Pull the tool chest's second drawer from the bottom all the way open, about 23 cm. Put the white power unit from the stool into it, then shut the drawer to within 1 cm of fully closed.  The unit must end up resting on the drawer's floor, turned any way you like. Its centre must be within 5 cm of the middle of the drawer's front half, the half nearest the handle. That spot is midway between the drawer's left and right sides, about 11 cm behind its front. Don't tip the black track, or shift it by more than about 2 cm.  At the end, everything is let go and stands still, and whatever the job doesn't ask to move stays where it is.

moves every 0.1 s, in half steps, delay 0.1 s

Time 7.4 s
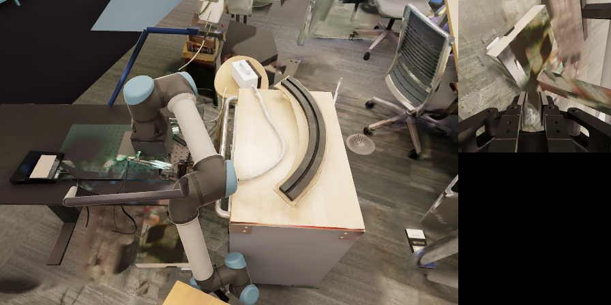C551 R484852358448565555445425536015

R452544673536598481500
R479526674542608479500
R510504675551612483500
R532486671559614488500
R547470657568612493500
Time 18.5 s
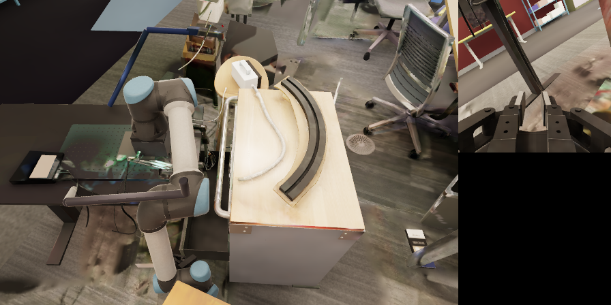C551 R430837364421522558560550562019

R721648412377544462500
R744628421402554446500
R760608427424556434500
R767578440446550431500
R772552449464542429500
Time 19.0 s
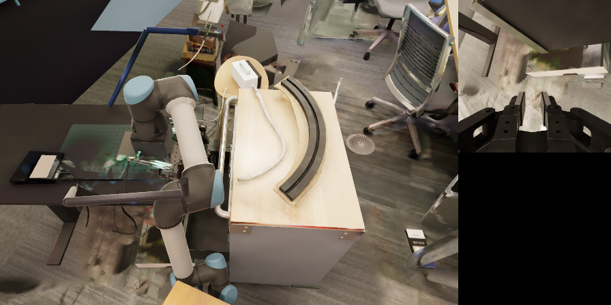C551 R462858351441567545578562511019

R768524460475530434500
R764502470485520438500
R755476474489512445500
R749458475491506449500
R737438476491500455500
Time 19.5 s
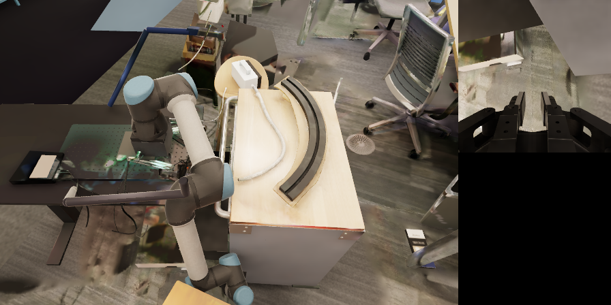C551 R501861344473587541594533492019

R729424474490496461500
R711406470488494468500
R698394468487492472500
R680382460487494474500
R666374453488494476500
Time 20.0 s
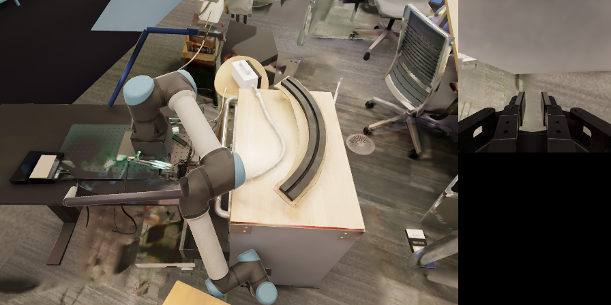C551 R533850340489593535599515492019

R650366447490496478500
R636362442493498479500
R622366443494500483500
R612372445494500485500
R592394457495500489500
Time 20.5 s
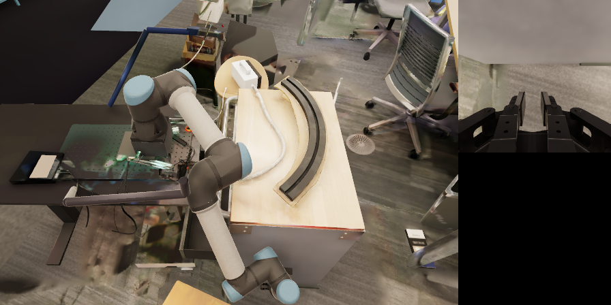C551 R554831332498595530600504494019

R574414467496500491500
R551442479496500493500
R534462487
R521478495
R514488499
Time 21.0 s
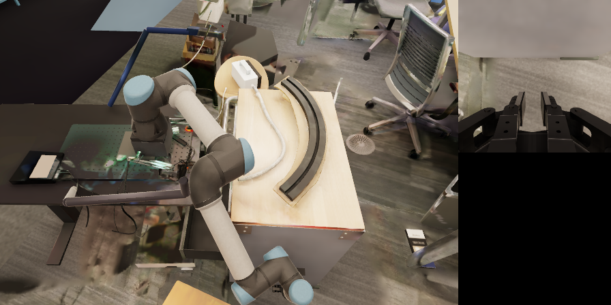C551 R563820327501596528600501494019

R510492500
R508494500
R508494500
R506496501
R504498501
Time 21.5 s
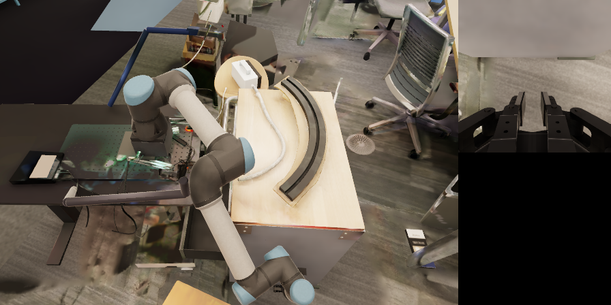C551 R565819326502596527600500494019

hold
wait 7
R502492500499498502500
R508484500
R522458499494494508500
R536434497490492511500
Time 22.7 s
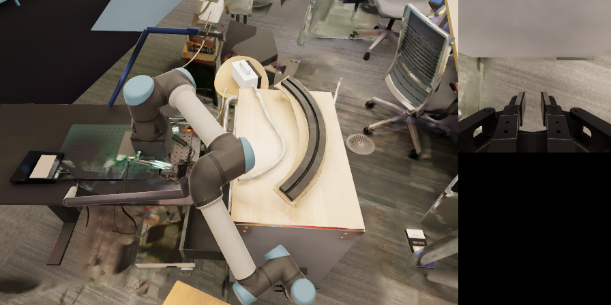C551 R566818327502596527600500495019

R550392496490492511500
R561358495488492511500
R561320495494496510500
R557294496498500507500
R548270503501504506500
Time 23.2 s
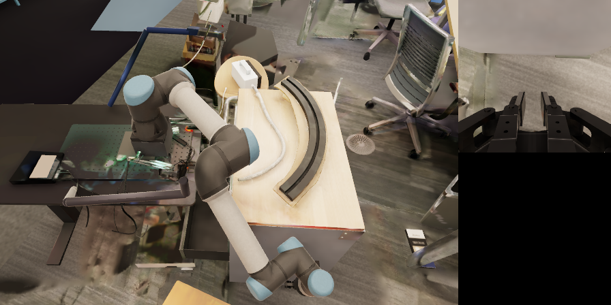C551 R573801326495597523600505498019

R541254506503506503500
R535236516500508502500
R529226524500508502500
R525220535496508501500
R521216544494508501500
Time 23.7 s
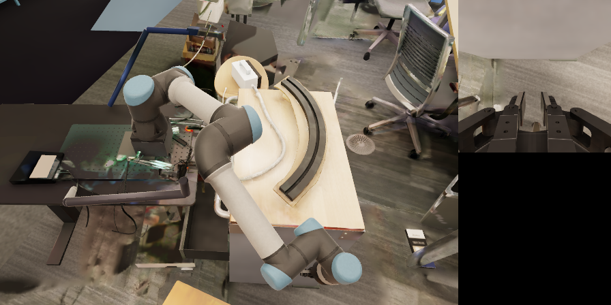C551 R579764327494597523600507495019

R517220553492506500500
R515222562489506499500
R513230577487504499500
R510238592487502497500
R508260626491500498500
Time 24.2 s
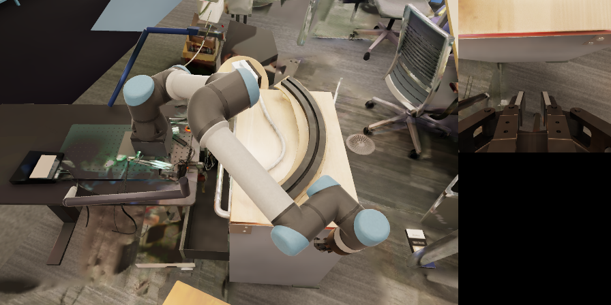C551 R582722335495598519599507492019

R507280655494498499500
R505324695502494501500
R502364726508490506500
R498408750515488509500
R495440765517486510500
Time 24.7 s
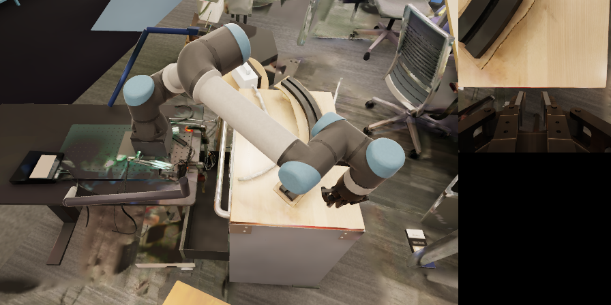C551 R584693355495599516600506493019

R491464772519484512537
R488480775519482512537
R482492778519482512537
R479498783521480509537
R475502790520480507529
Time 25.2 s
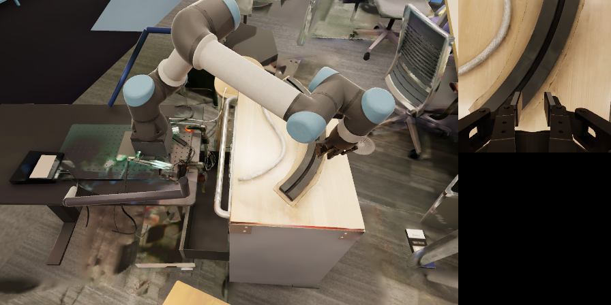C551 R583685399487596525599513503034

R470504796520480505514
R465506801521480503500
R460506805521478501500
R454506804522478499500
R450506805524478496500
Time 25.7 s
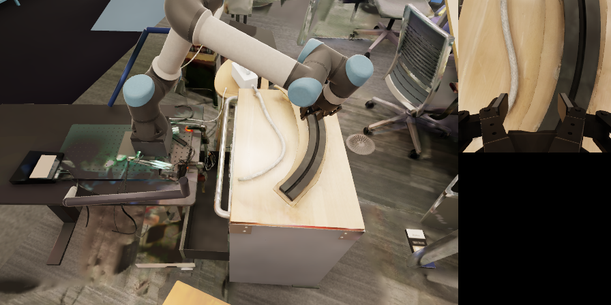C551 R579685444481592533598514515055

R443506803525480494500
R439506802527480491500
R432506801528480489500
R426506801530480486500
R417506799532480486500
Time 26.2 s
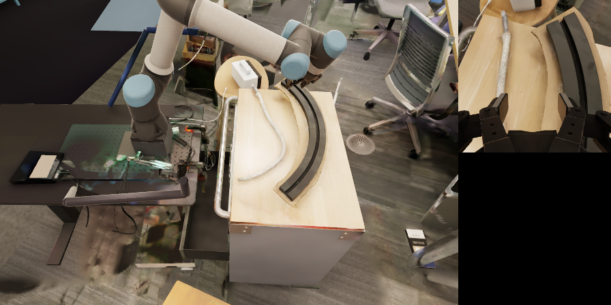C551 R571686489481588543596508528055

R408508797535478485500
R396518789537478485500
R387528785540480486500
R373554768539482492500
R363578752539486499500
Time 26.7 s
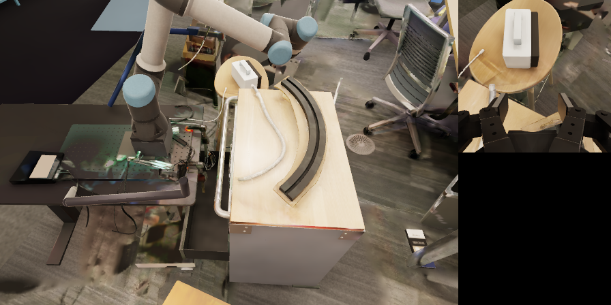C551 R558688534482581556592494538055

R366606700532494513500
R374628651525500525500
R400622595517504529500
R425610556511508528500
R451578528505506521500
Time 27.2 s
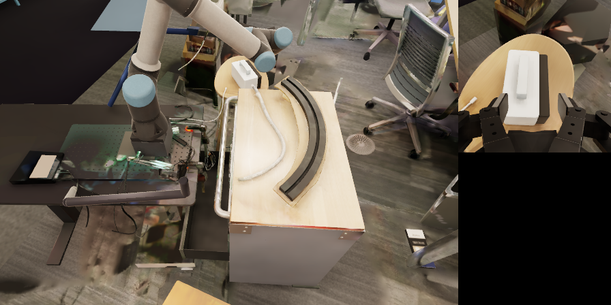C551 R540702562476570567591493540055

R470552514504504516500
R483532506502502510500
R490520502
R492512502
R494510501
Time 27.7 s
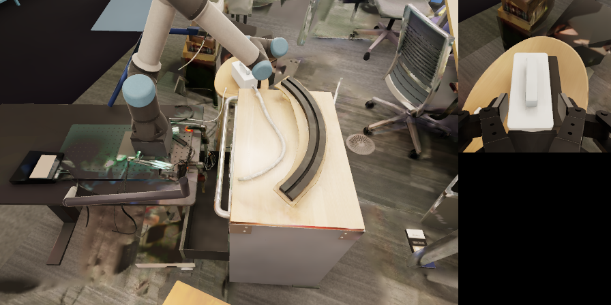C551 R536709565473567569593499538055

R496508501
R498506500
hold
hold
hold
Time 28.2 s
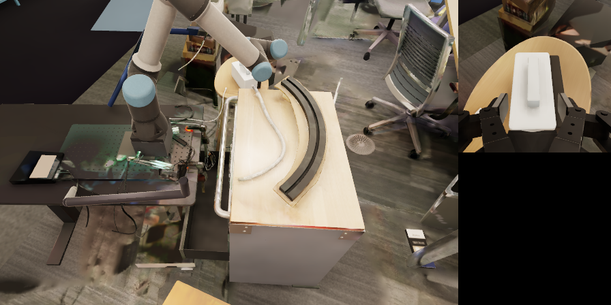C551 R535711565472566569593500538055

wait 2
R497506505
R496514509
R488538526
R481558540
R476576553
R472588561500498500500
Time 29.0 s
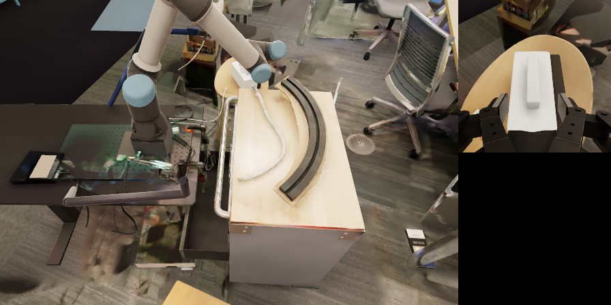C551 R534715567472566569593500538055

R470586563
R472580561
R476568551
R478558545
R483542533500500500486
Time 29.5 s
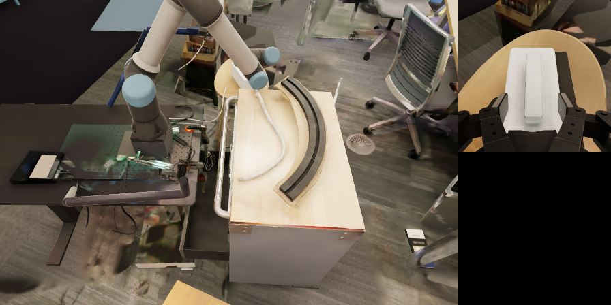C551 R530726575472566569592499539055

R488532526500500500486
R492520516500500500486
R494512510
R497506505500500500492
R499502502
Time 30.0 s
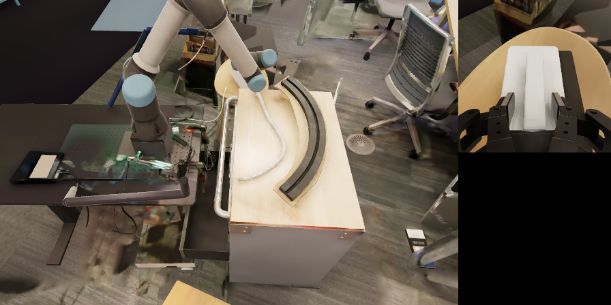C551 R528731580472566569592499539041

hold
hold
hold
R500500500500500500460
R500498500500500500460
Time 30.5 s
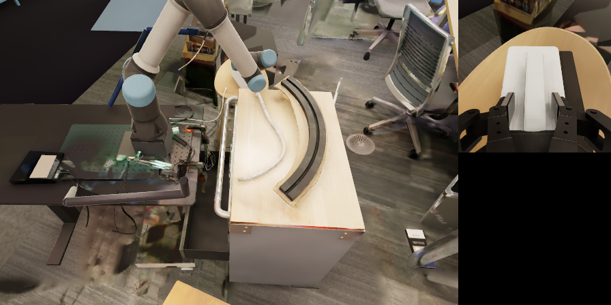C551 R528731580472566569592499539041

R500498500500500500460
hold
R500488500500500500466
R500476498498500500479
R500470502500486500479
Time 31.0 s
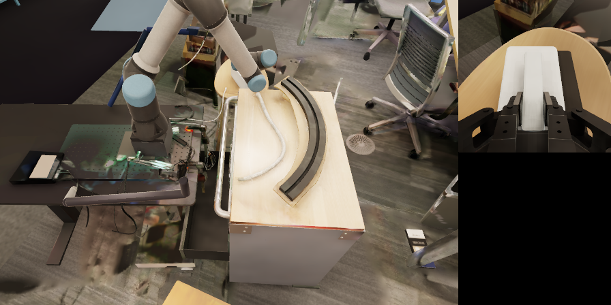C551 R528731580471566569592500539021

R501466504500472500479
R504472507500456498490
R504478509501442498490
R504482509501434498490
R502488510501428498490
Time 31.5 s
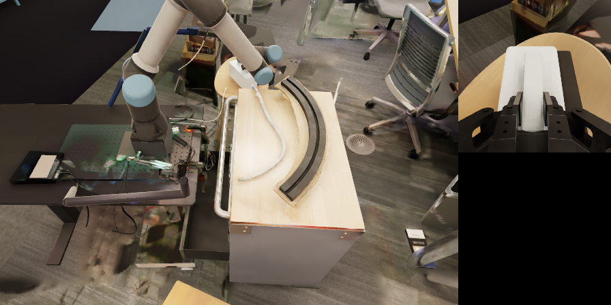C551 R528728581460567563585500553021

R502492510502426500490
R500494510502424500490
R502496510500428500490
R502496508500430500490
R502498508500444500490
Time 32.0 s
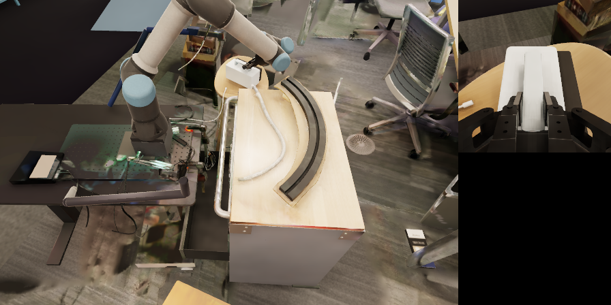C551 R528728582440566544559500580021

R501498506502456500490
R503498503502470500490
R503498503502482500490
R502498501500490498490
R502498501
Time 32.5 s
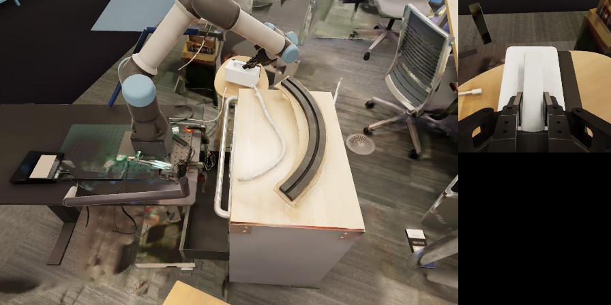C551 R528728583431566531541500591021

R504498501
R504498501
R504498501
hold
hold
